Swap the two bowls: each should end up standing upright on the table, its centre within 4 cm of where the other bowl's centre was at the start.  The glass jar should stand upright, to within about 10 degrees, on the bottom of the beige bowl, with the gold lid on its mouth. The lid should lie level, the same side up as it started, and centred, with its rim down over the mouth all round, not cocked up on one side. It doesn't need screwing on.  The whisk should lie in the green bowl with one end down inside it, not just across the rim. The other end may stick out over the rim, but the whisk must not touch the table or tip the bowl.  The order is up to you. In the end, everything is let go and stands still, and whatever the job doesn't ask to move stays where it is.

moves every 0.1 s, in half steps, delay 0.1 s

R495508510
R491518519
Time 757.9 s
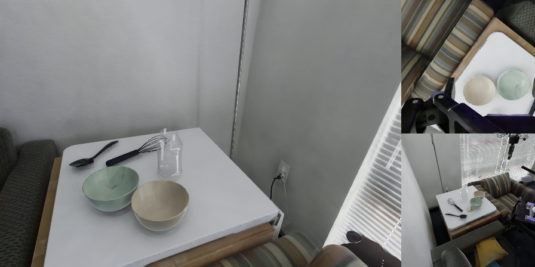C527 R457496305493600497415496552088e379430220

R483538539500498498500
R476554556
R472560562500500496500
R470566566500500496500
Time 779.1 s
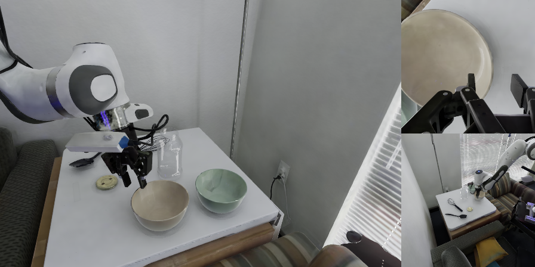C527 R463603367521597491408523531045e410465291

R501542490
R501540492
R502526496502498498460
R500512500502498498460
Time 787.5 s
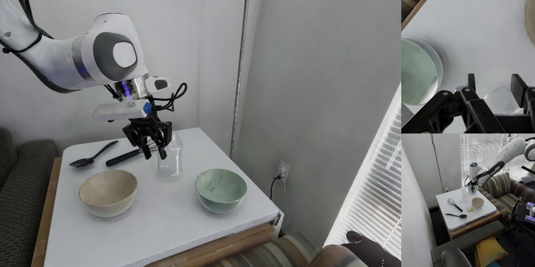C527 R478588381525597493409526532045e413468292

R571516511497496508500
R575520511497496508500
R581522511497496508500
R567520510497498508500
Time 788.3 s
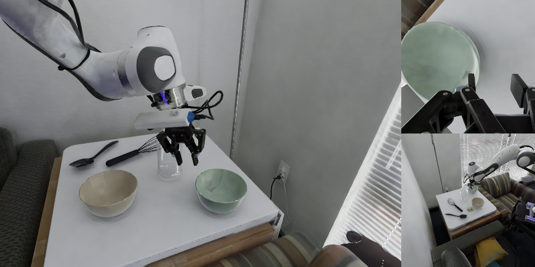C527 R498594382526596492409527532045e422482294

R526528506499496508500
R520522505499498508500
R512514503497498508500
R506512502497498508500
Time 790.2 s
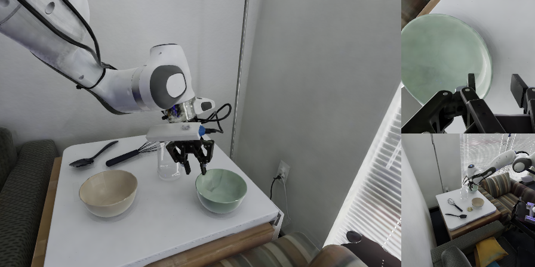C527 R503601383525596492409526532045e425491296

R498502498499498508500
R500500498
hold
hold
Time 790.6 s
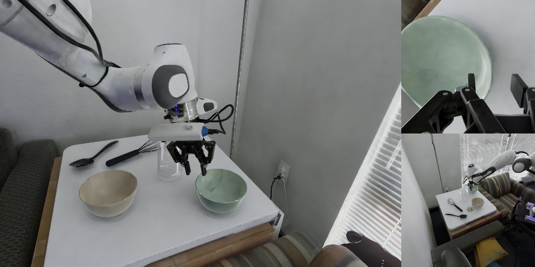C527 R504601382523597492408524531045e426492296

R496502502
R494502502
R496500502
R496500502
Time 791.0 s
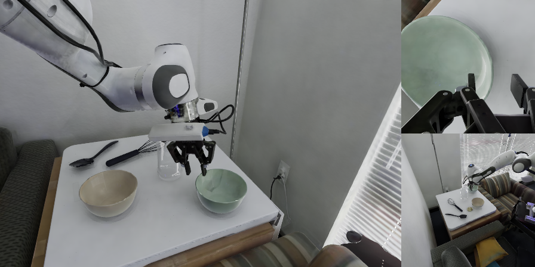C527 R503601382522597492408524531045e426492296

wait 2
R498510502
R500520504
R504534504
R508544501
R510546501
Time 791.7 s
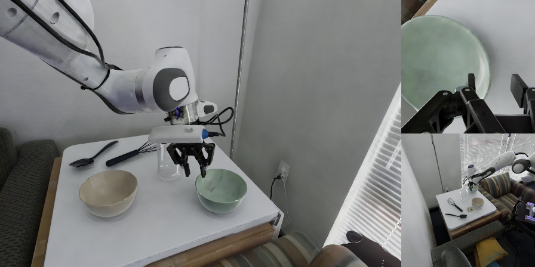C527 R503605382522597491408523531045e426495296

R512542503
R510526505502498498460
R509512507502498498460
R507502510504498498460
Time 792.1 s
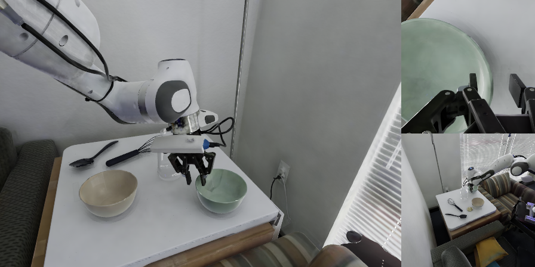C527 R504610381521597490408523530032e427499296

R505498508504500498468
R504498506502500498478
R504500506502500498488
R502502504502500498495
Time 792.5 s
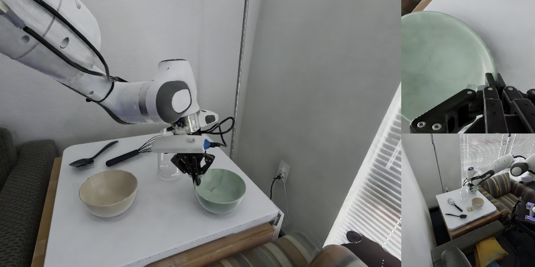C527 R504610382522597491408523530005e427500296

R502500504502500498495
R502500504502500498495
R502500504
R502500504
R502500504
R502500504
R502488504
R502474504
R496446500502506498495
R488418497502514500495
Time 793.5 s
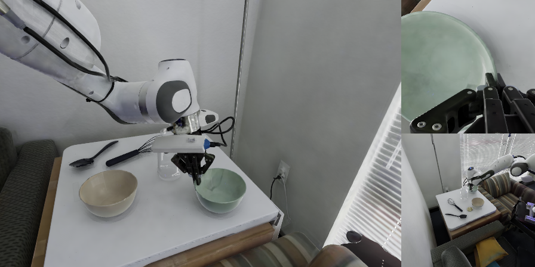C527 R505609383522597492408524530005e427499296

R465416488500530500495
R440426474498544502495
R419448461494552502495
R411466454492556501495
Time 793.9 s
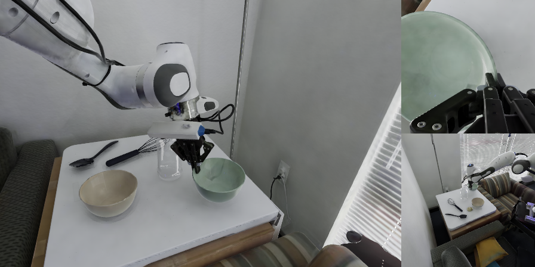C527 R501599385520598492413522545005e424493297

R410480448492558501495
R412486444494560500495
R416492443494560500495
R418494441494560500495
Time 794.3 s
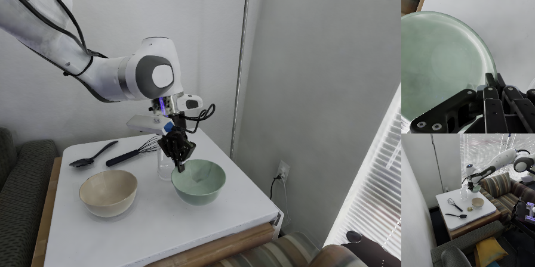C527 R489600382517598486429522566005e419487298

R422502443494560500495
R428508447494556500495
R447504453494544500495
R465508458494530500495
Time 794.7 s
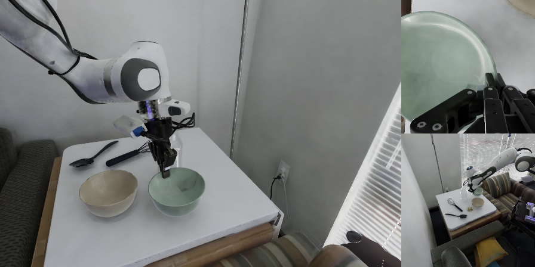C527 R479603379512598482447522582005e415484299

R478508463494520500495
R486510469494516500495
R488512473496512498495
R491512479496510498495
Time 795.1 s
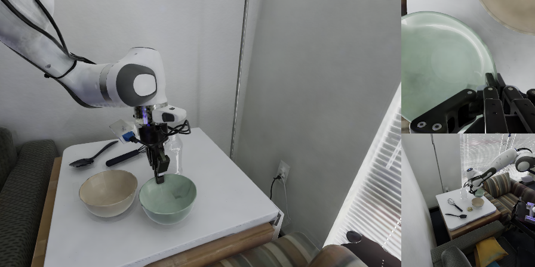C527 R477606377510598480453522585005e415484299

R493512480496508498495
R495514484498508498495
R497514486498506498495
R497516490498506496495
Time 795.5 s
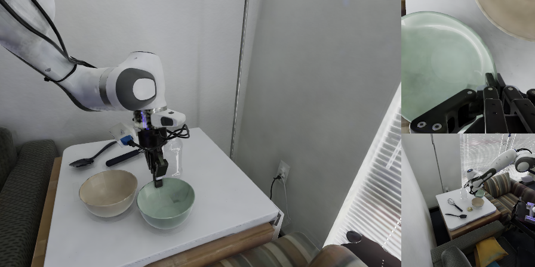C527 R476608375509597479454523586005e415485300

R499510492500506496495
R500506494500506496495
R502500496500506496495
R502498496500504496495
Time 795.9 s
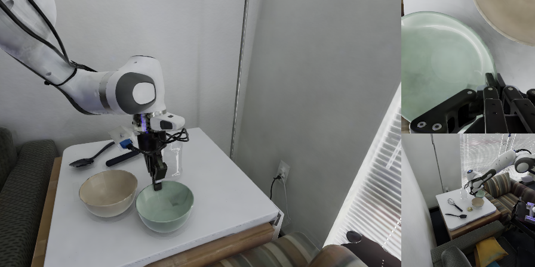C527 R475610375509597479454523586005e415486300

R502498496
R502498496
R502498494
R502498496
R502498494
R500498494
R502500494
R500500494
R500500494
R500500494
R500498494500504498540
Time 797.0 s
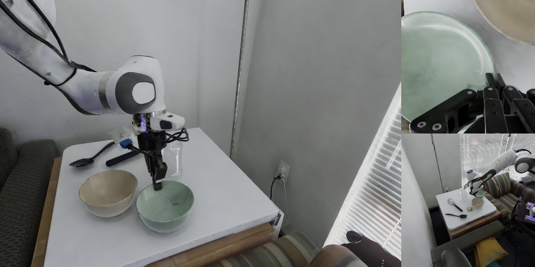C527 R476610375509597479454523586005e414486300

R502498494500504498540
R500500494500504498539
R498500494500504498529
R498500496500502500519
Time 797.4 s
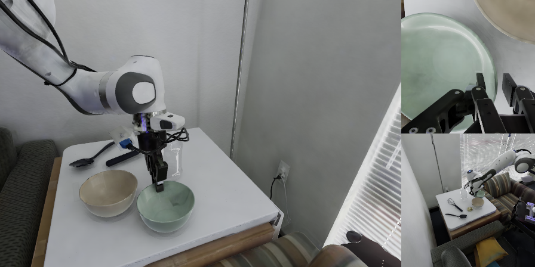C527 R476610375510597478455524586036e414486300

R498500496500502500510
R498500494
R498500494
R498500494
R498500494
R498500494
R498500494
R498500496
R496484500
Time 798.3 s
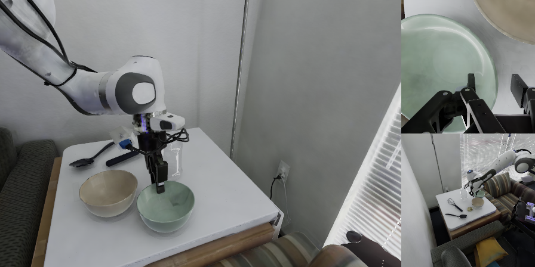C527 R476610374510597478456524587046e414486300

R496470504
R491432515
R484398523502498500500
R471374548510490497525
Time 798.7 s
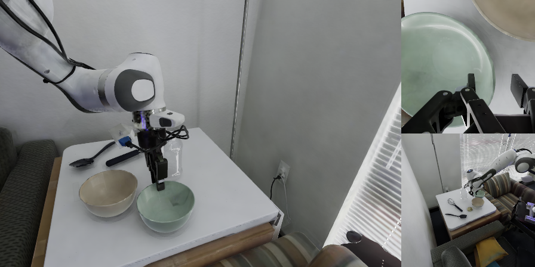C527 R476605377511597480456523587046e413483300

R460364567518482497525
R464368585524474494539
R474380596528468494529
R503396602530466494520
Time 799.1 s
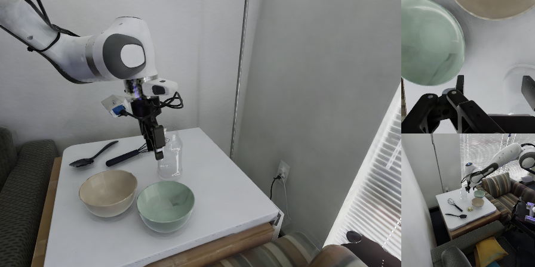C527 R472586392516599494449513585078e410476298

R529410604532466494510
R546446587526470494500
R551478567518476497500
R547502549512482499500
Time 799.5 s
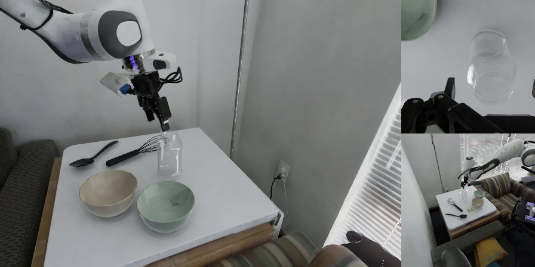C527 R475574404520598510439505579088e410474297

R541514543510486501500
R533516542508488501500
R524512536508488499500
R518512529506490500500
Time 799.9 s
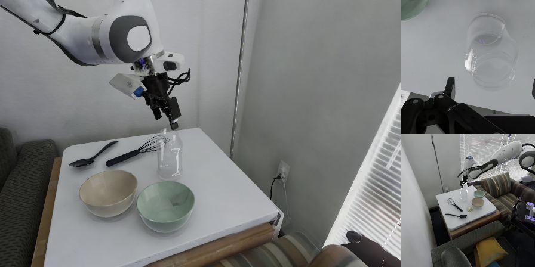C527 R480576408520597514436502577088e413478297

R511514521504492502500
R509516517502494502500
R509518515502494502500
R509516515502494502500
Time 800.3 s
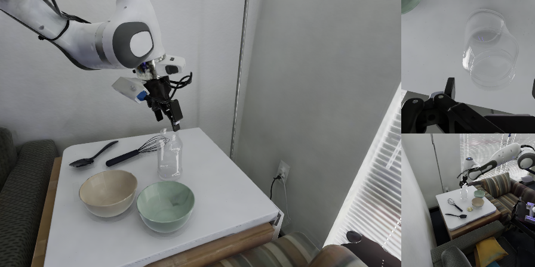C527 R480579409520597515436502577088e413480298

R509512513502494502500
R509506513502494502500
R509502513502494502500
R509498513502494502500
